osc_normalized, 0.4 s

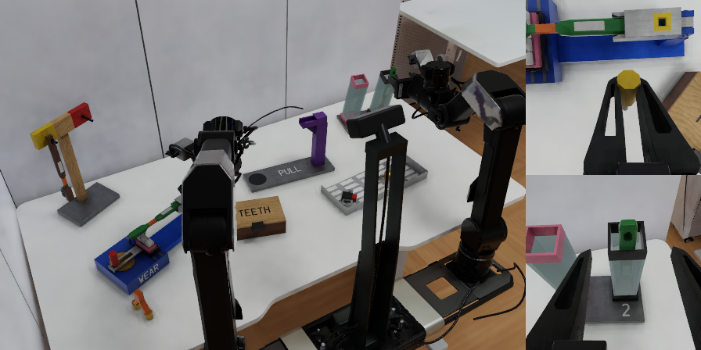R 433 -422 196, 96 -23 -13, -24 -97 -1, 59. L 319 241 146, 55 21 -81, 33 -94 -3, 14. Camera -504 504 922, 68 -36 -65, -48 -88 -1

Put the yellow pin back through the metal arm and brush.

[0.000, 0.000, 0.000, 0.000, 0.000, 0.000, -0.23, 0.189, -0.019, 0.033, 0.134, -0.415, 0.035, 1.00]
